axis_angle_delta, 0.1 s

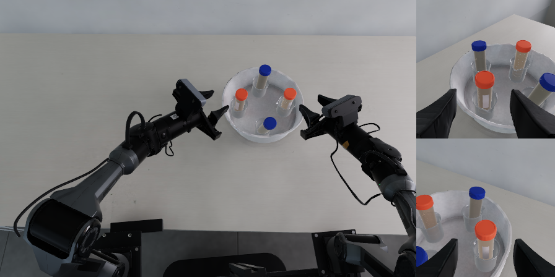R 350 -243 230, 84 37 -40, 40 -92 -1, 53. L 375 2 234, 54 -75 -38, -81 -58 -1, 53. Camera 4 37 959, 35 -1 -94, -7 -100 -2

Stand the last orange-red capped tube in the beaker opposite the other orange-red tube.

right position: -0.8 -0.6 0.4; rotation: -0.30 0.21 -0.93 3.2; gripper: 5.4
left position: 0.0 0.0 0.0; rotation: 0.17 0.94 -0.30 0.1; gripper: 5.3
